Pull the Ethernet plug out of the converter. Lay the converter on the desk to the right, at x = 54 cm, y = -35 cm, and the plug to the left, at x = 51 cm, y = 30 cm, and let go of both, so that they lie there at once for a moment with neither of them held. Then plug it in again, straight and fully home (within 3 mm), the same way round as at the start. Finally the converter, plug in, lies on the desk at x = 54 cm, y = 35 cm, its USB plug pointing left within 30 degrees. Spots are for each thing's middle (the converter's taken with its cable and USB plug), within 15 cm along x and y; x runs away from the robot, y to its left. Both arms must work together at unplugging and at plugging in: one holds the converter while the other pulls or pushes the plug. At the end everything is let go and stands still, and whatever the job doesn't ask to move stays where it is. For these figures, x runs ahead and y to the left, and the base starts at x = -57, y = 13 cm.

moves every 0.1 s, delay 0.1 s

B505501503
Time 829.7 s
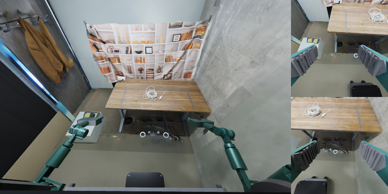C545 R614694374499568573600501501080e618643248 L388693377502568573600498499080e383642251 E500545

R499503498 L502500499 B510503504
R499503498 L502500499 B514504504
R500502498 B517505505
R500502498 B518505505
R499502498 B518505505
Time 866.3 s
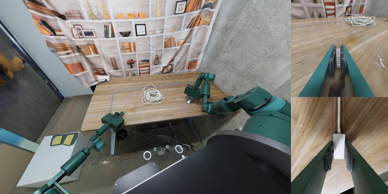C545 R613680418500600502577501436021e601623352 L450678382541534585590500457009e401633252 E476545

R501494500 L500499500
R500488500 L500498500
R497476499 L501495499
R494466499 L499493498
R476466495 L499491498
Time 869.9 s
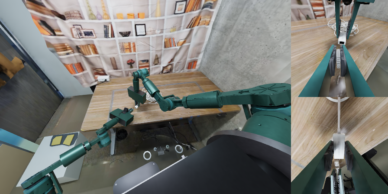C545 R484663390499600501581501441021e529600339 L472660379546540579587496451009e393625263 E476545

L505498505
L505499504
L503499502
L502499502
L501501501
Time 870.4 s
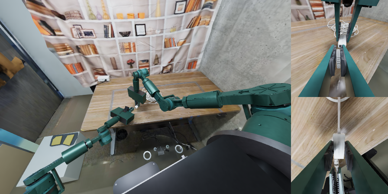C545 R484663390499600501581501441021e529600339 L474660380547540579587496450009e395623265 E476545

hold
hold
hold
L502500500
L504500501
L504501501
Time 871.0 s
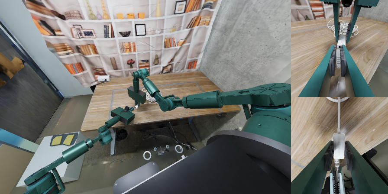C545 R483663390499600501581501441021e529600339 L475660381547541578587496450009e396623265 E476545

L504501500
L503500501
L503500501
L503500501
L504499500
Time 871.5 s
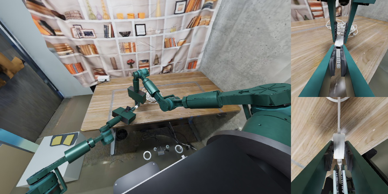C545 R484663390500600501581501441021e529600339 L477660381547541578587496450009e398622266 E476545

L504498499
L504498499e498497504
L504498499e498496505
L504497499
L505497499
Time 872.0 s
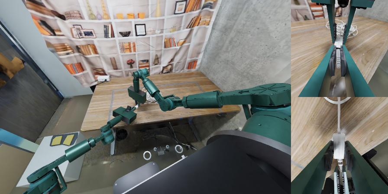C545 R484663391500600501581501441021e529600339 L478659381546541579587496451009e398622267 E476545

L505497498
L504496499
L504497499
L502498501
L500500503
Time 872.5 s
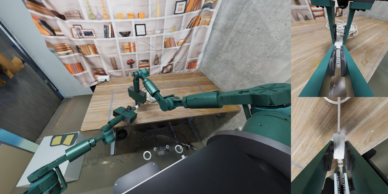C545 R484663391500600501581500441021e529600339 L478659381545542579587496452009e398621267 E476545

L499502503
L498505504
L499503503
Le497498503
Le496498503
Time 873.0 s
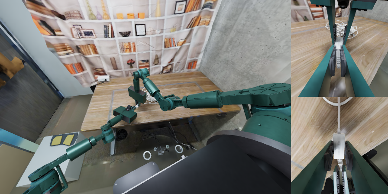C545 R485663391500600501581501441021e529600340 L478659382547541579587496451009e399621268 E476545

hold
hold
hold
L501501502
L502501505
L504501506501501500492
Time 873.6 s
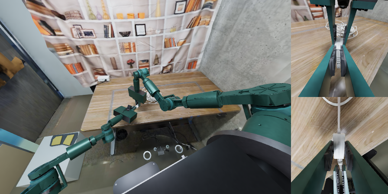C545 R485663391500600501581501441021e529600340 L479659383547541579587496450009e399620269 E476545

L504501506
L504501505
L503500505
L503500505
R499500498 L503501505501500499492
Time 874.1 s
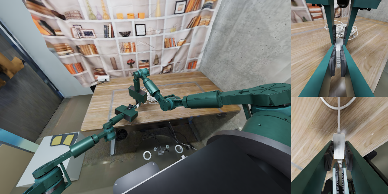C545 R486663393501600503581501441021e529601340 L480660386547540578586497449009e403618270 E476545

R498500497 L502500504
R498500496 L502500502e501497503
R497500496
R497500495
R497500495
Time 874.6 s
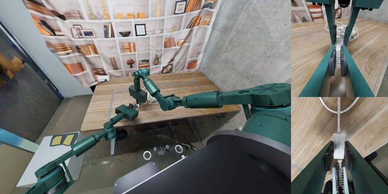C545 R486663394501600504580501441021e529601340 L481660387548539579586496450009e406618270 E476545

R497500495
R497500495
R498501495
R498500495
R497500495
R497500495
R497500495
R497500495 L499500497
R497500495 L497500494499501500492
R498500496 L497500496e488498504
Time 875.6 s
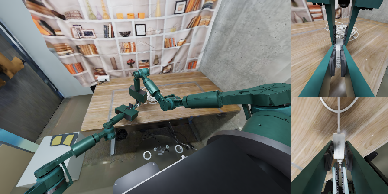C545 R486663393501600503580501440021e529601340 L480660386548539578586496449009e404618270 E476545

R498500497
R498501497
R499501498
R499500498
R499500498
R499501498
R499501497
R499500498 L500501501500500500537
R499500498 L500500501500500500537
R499500497 L500500500500500500528
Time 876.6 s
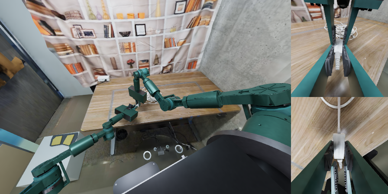C545 R485663392500600502581501441021e529601340 L480660386548540578586496449027e402617271 E476545

L500501500500500500517
L501500500500500500506
hold
hold
hold
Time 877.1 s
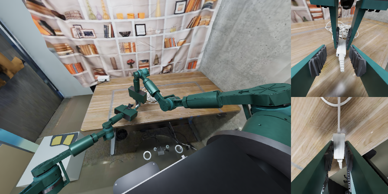C545 R485663391501600501581500441021e529601340 L479660386548540579586496450044e401618271 E476545

L498500495
L495500489
L488499481
L482500474
L475497466
Re505502505 L470494460499498501500
